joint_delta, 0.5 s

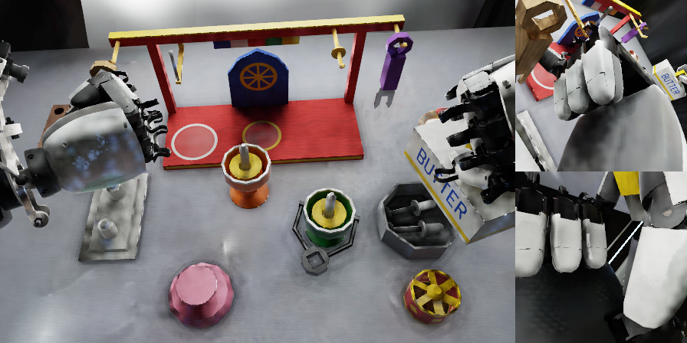R joints -14 -51 73 -113 78 -20, 401 -165 169, 0 0 -100, 34 -94 0, 18, tips 44 95 67, 46 50 72, 27 74 5, 40 74 -9, 51 73 -27. L joints 57 -68 90 37 -62 115, 542 209 108, 69 -1 -73, 3 -100 4, 17, tips 36 -94 68, 35 -50 69, 12 -75 5, 24 -76 -10, 38 -78 -26. Camera 168 25 491, 56 3 -82, -2 -100 -5

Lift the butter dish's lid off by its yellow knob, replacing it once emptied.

R500501504500506497482t500500500i500500500 L471441606536491444483t500500500i500500500
